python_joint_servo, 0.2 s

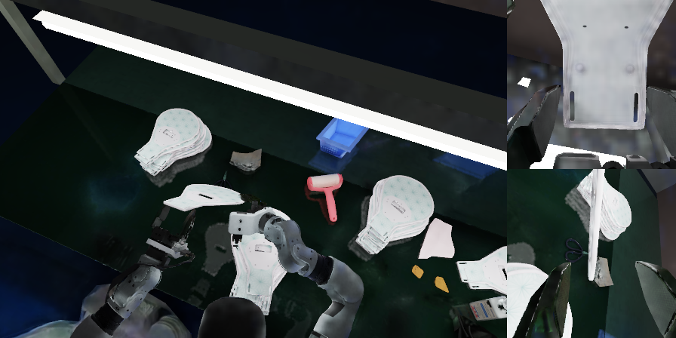R joints -99 -47 45 -10 25 51 42, 364 32 305, 55 64 -54, 75 -8 66, 53. L joints 11 95 26 -35 74 12 -13, 331 179 343, 95 -30 11, 32 91 -25, 69. Camera 42 -18 1079, 49 3 -87, 8 -100 1
right.servo_j([-1.727, -0.825, 0.789, -0.180, 0.438, 0.895, 0.736])
right.gripper.move(0.053)
left.servo_j([0.196, 1.661, 0.459, -0.619, 1.288, 0.213, -0.227])
left.gripper.move(0.069)

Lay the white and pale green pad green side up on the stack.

right.servo_j([-1.735, -0.825, 0.782, -0.173, 0.434, 0.894, 0.741])
right.gripper.move(0.052)
left.servo_j([0.193, 1.664, 0.466, -0.619, 1.282, 0.217, -0.231])
left.gripper.move(0.028)
